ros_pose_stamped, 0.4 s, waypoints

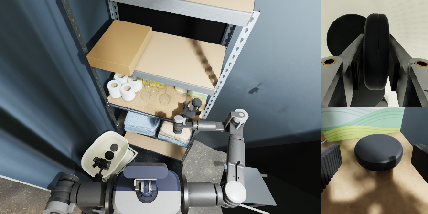R 624 -316 47, 81 -46 -37, -50 -87 -1, 73. L 340 483 -494, 24 28 -93, 61 70 37, 20. Camera -103 -34 1136, 54 -2 -84, 0 -100 3
right_pose: {position: {x: 0.6237, y: -0.3163, z: 0.0467}, orientation: {x: 0.799, y: -0.218, z: 0.543, w: 0.140}}
right_gripper: {position: 0.0730}
left_pose: {position: {x: 0.3402, y: 0.4835, z: -0.4943}, orientation: {x: 0.345, y: 0.919, z: 0.179, w: 0.065}}
left_gripper: {position: 0.0202}

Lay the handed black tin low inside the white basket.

right_pose: {position: {x: 0.6265, y: -0.3226, z: 0.0427}, orientation: {x: 0.798, y: -0.223, z: 0.542, w: 0.142}}
right_gripper: {position: 0.0743}
left_pose: {position: {x: 0.3385, y: 0.4841, z: -0.4993}, orientation: {x: 0.345, y: 0.919, z: 0.178, w: 0.063}}
left_gripper: {position: 0.0174}
